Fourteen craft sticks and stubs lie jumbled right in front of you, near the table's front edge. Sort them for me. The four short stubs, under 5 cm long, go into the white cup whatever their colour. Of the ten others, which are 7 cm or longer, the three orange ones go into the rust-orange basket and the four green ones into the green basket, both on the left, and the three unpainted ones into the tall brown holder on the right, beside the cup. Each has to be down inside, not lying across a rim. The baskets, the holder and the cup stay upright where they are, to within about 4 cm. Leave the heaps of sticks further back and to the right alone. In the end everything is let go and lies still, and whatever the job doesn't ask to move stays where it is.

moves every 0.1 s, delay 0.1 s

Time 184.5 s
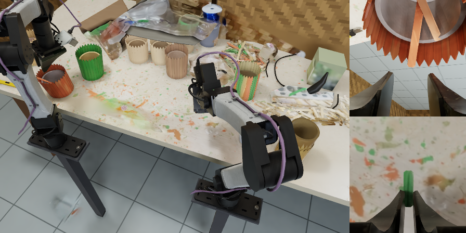C552 R522686409494572569600499510008 L374678450486599502568511427039

R533473484492498495492 L501483494506499501513
R532469485493497496492 L502480494508499501519
R531472483493496496492 L502481494508500501518
R532476480492496496492 L502483493507500500523
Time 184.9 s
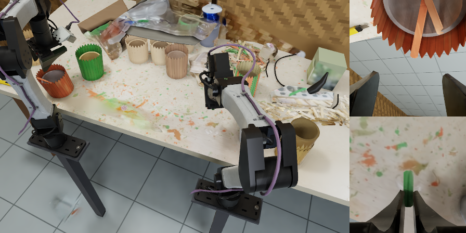C552 R533680407499577564600496507008 L374673450485598510568517428069

R531478479492496496492 L503484493506500500513
R531479480492496496492 L503490494503500500508
R531480480492496497492 L502495495
R532486480492496497492 L502498496
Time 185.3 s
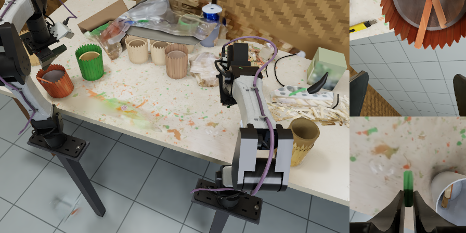C552 R545674403504581558600492504008 L374669449484597517567523430086

R532491481491496497492 L502499496
R531499481491495497492 L502499496
R530502483492495498492 L502499496
R519501487494495499492 L502499496
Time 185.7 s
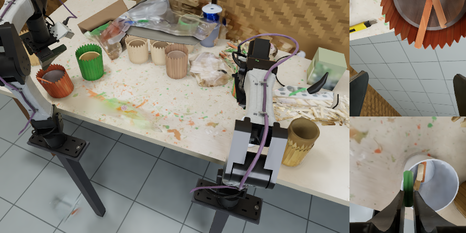C552 R557672399508586551599489502008 L374669449484597517567523430086

R514504490496495499492 L502499496
R510505493497495499492 L502499496
R512508493498496499492 L501499496
R509509494498497500492 L501499497
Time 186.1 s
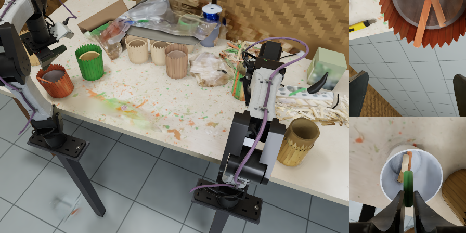C552 R563674396510588546599487504008 L374669449485597516567523430086

R506511495498497500492
R503511497499497500492
R503511498499497500492
R504510499
